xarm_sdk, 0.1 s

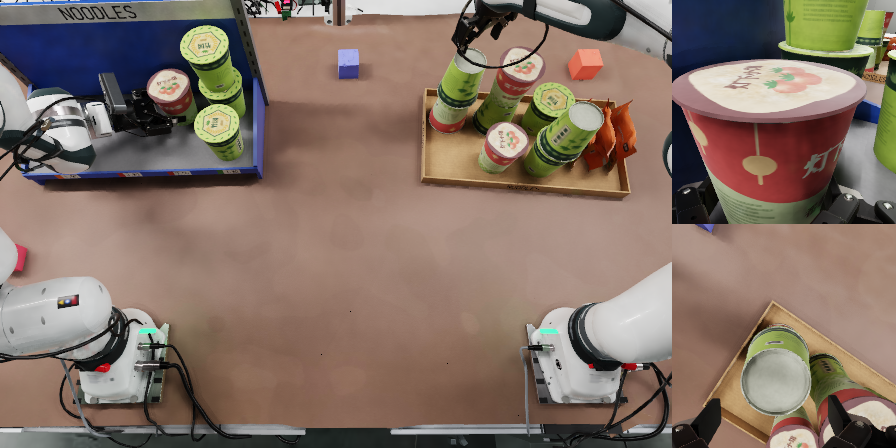R 612 -296 284, 1 0 -100, 50 -86 1, 90. L 590 440 101, 41 -85 -32, -90 -44 3, 80. Camera -91 13 1034, 35 1 -94, 0 -100 -1
right.set_servo_cartesian([611.8, -296.2, 284.1, 179.3, -0.6, 30.2])
right.set_gripper_position(850)
left.set_servo_cartesian([589.8, 440.2, 101.5, 175.0, -71.2, -58.9])
left.set_gripper_position(761)

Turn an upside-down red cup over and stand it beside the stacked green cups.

right.set_servo_cartesian([614.0, -296.1, 278.5, 180.1, 0.1, 30.6])
left.set_servo_cartesian([598.5, 439.6, 103.3, 175.3, -71.4, -57.9])
left.set_gripper_position(382)
